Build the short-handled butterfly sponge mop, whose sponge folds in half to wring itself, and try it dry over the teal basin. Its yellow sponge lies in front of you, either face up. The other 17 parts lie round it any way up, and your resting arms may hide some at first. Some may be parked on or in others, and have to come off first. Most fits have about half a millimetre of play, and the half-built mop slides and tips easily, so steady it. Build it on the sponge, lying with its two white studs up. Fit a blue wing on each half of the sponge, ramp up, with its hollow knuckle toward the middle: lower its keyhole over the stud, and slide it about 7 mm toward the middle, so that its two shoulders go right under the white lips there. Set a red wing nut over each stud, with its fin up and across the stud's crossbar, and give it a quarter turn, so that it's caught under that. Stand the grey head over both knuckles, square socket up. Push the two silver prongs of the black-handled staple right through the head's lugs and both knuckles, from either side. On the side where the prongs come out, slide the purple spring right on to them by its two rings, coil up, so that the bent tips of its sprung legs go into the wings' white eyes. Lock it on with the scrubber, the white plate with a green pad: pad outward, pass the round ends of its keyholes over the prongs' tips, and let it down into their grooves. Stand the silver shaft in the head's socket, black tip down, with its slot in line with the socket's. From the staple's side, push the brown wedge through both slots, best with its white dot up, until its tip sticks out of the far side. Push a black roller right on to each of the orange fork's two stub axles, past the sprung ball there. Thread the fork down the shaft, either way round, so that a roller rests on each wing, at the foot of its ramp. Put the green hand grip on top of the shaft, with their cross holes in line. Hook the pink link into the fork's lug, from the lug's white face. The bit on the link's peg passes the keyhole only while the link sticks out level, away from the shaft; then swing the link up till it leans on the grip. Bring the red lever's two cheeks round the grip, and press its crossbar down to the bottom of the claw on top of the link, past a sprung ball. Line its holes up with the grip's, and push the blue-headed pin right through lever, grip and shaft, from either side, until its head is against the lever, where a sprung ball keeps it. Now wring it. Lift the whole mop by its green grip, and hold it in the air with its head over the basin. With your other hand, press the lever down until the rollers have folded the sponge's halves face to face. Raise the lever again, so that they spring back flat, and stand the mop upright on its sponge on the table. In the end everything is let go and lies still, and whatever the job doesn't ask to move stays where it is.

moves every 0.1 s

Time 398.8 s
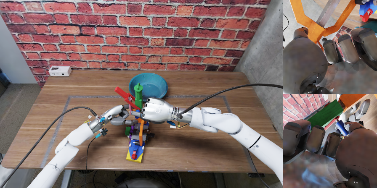C549 R495657360439568541569571486013e615633277 L494679372595525482519501598046e408661269

L507502497
L507502498
L505502498
L503501498
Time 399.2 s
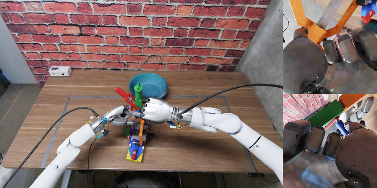C549 R495657360439568541569571486013e615633277 L496680371595525482519501598046e408662269

hold
L501501499500500500460
L501501499500500500460
L500502500500500500477
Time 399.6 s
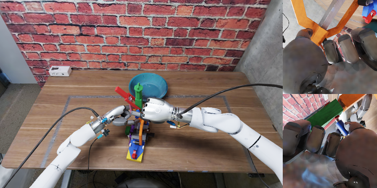C549 R495657360439568541569571486013e615633277 L496679371595524482519500598026e408662269

L500502499500500500477
L500502499500500500477
hold
L500502500
L500502500
L500502500
L500502499
L500502499
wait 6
R500500502
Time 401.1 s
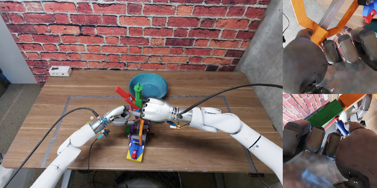C549 R495657360439568541569571486013e615633277 L496679371595524482519500598026e409662269

R500500503
R500499504
R501500504
R501500505
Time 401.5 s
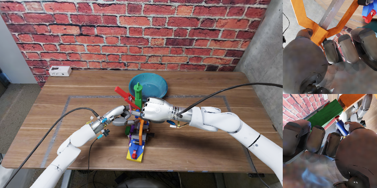C549 R495657361439568540569571486013e615633278 L496679371595524482518500598026e409662269

R501500505
R502500506
R502500507
R503500508
